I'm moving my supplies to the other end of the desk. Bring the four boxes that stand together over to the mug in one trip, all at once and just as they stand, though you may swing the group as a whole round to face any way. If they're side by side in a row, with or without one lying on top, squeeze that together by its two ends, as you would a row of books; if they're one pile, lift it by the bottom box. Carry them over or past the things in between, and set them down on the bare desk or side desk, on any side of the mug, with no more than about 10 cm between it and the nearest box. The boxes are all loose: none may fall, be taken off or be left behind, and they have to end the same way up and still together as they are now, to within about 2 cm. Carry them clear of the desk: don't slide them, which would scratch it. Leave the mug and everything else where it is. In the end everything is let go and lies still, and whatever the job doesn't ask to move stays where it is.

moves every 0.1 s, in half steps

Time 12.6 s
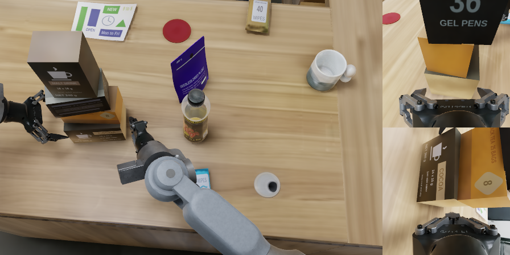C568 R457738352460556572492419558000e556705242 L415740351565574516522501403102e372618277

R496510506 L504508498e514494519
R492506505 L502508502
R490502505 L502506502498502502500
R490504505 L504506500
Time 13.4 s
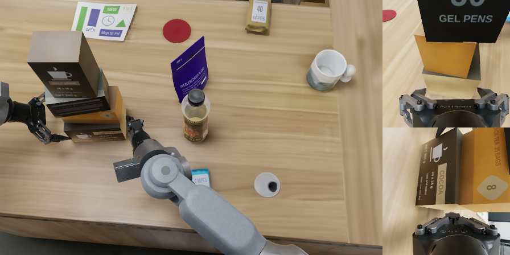C568 R455739354460556572492419558000e555704244 L416743351565575514521500402102e375617280

R504504500
R504504500
R504502500
hold
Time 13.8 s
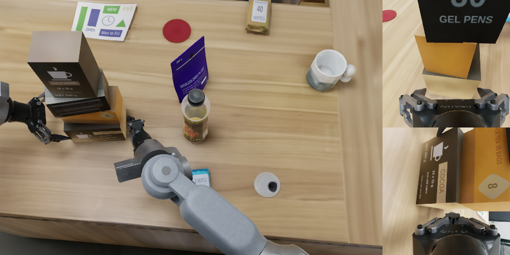C568 R455740354460556573491419558000e555704244 L416742351565575514521500402102e375617281

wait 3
R496500500 L500500504500502502500
R492502503 L503500508
R492502503 L502500506500504500500
R492500503 L502502502498508500500
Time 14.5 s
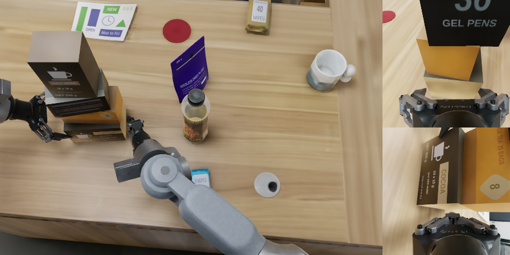C568 R455740354461557572491419558000e555704244 L417742352565575512519500402102e376618282

R490500503 L504502502500514500500
R490500503 L508500503500516500500
R490500503 L504502500500514500500
R494498502 L502502502500508500500
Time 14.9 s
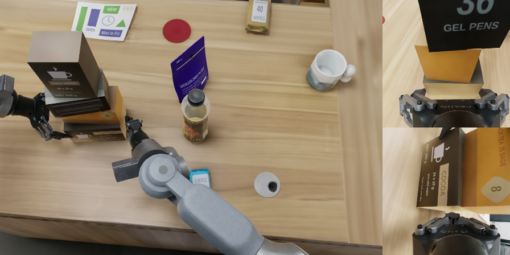C568 R454741354461557572491419558000e554704245 L419742352566575506509500400102e379619286

R496498500
R496498500
R496498500
R496498500
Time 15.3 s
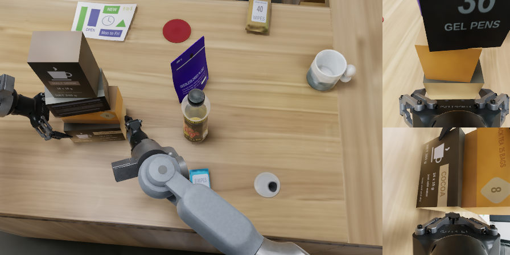C568 R453741354461557572491419558000e554704245 L419742352566575505508500400102e379619286

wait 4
L506498500
R498500500 L510498499
L514498499500502500500
L514500499
